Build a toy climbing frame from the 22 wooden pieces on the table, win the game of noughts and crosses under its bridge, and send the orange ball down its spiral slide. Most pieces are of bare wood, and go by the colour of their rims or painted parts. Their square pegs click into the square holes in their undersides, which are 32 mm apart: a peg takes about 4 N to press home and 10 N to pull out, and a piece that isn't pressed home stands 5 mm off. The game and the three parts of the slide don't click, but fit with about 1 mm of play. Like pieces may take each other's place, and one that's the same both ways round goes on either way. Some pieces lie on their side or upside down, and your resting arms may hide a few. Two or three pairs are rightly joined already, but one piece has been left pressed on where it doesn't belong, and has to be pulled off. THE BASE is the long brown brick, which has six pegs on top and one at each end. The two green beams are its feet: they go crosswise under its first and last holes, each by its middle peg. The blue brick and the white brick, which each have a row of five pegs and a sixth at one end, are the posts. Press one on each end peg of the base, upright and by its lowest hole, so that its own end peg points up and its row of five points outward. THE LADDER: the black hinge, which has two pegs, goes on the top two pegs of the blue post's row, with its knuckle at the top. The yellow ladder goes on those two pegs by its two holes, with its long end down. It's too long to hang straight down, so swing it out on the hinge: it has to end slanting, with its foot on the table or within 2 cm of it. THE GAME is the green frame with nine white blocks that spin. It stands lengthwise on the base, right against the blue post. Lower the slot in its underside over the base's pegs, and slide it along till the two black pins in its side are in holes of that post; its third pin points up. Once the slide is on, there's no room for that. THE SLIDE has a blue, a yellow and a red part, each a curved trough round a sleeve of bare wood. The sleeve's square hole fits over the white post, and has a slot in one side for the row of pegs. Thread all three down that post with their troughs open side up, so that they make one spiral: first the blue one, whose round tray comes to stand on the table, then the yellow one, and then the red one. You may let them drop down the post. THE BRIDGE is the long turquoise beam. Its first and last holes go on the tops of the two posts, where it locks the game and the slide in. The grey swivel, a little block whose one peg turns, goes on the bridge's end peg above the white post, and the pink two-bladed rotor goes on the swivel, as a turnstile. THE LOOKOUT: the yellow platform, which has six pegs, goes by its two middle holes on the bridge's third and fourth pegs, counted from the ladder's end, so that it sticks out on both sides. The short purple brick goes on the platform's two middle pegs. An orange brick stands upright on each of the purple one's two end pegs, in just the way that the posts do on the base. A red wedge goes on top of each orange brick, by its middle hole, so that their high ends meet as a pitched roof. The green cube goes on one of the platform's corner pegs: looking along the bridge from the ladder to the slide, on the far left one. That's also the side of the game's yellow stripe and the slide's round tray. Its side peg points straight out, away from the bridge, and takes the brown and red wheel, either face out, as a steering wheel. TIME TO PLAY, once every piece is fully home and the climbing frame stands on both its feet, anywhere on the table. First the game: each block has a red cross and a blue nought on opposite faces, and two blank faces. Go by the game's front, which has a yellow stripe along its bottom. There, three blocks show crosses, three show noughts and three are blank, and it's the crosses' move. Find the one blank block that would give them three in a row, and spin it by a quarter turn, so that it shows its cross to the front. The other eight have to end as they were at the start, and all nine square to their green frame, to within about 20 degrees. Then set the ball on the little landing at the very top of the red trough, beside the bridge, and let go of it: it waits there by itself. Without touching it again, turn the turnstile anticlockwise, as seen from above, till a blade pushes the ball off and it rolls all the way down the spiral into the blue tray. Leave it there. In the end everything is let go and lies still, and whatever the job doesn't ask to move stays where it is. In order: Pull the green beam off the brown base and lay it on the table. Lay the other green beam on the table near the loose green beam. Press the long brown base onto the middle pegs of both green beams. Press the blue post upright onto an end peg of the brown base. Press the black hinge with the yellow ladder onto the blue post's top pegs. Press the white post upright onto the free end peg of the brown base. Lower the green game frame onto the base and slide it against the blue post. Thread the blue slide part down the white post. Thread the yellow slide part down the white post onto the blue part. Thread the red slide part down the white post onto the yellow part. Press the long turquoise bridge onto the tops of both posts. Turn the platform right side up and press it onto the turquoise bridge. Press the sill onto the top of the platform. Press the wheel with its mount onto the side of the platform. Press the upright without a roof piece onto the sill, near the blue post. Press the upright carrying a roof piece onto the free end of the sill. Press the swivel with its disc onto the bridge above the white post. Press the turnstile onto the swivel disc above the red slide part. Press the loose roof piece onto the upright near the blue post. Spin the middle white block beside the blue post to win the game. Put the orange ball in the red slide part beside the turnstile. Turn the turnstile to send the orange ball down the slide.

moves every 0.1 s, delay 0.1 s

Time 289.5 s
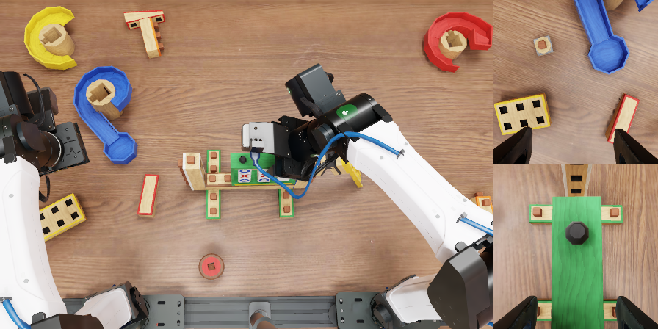C572 R507685310452588500498498600052 L418674311491595530595499532053

R500493501499499502500 L496504513499503499474
R503483501500499503500 L492508527498506498474
R506474503501499504500 L488511539498508498488
R503475504503499504500 L492506531500507499500
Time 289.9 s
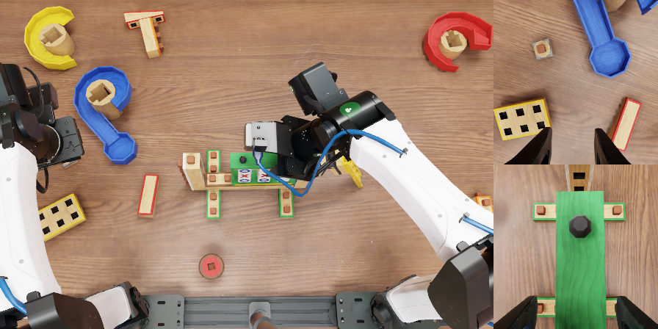C572 R509685310452588499498500600052 L417676313492596528595499531028

R509475505503503503500 L492504531501508499500
R516475504501507500500 L490504535502510499500
R523473505501511499500 L487508542501511499500
R516477506502509500500 L491508530500509499500
